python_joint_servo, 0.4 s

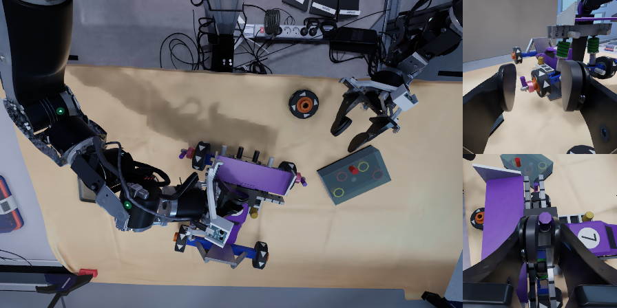R joints 52 28 -50 96 64 19 -50, 372 24 246, 28 80 -53, 94 -33 0, 12. L joints 2 -66 54 82 -43 -8 -73, 265 236 173, 75 -58 31, -61 -79 0, 44. Camera 120 12 679, 34 -2 -94, -2 100 -2
right.servo_j([0.906, 0.490, -0.878, 1.674, 1.120, 0.335, -0.880])
right.gripper.move(0.012)
left.servo_j([0.040, -1.153, 0.939, 1.425, -0.749, -0.144, -1.270])
left.gripper.move(0.044)

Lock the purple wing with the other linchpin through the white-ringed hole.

right.servo_j([0.910, 0.511, -0.868, 1.692, 1.139, 0.337, -0.889])
right.gripper.move(0.025)
